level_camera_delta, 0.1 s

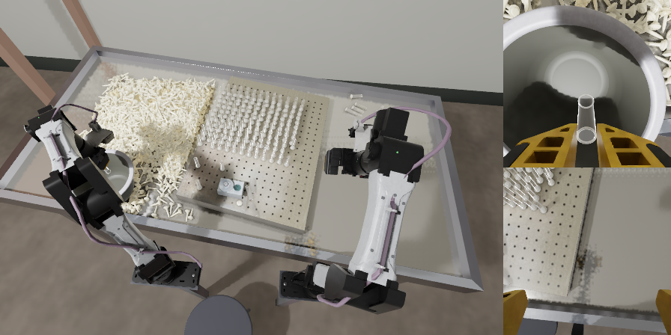R 278 607 353, 4 89 45, 100 -1 -8, 94. L -478 769 443, 4 99 14, 95 0 -32, 12. Camera 958, 2 87 49, 100 -2 0

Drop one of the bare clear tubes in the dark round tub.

R500500500 L491513495500500498495
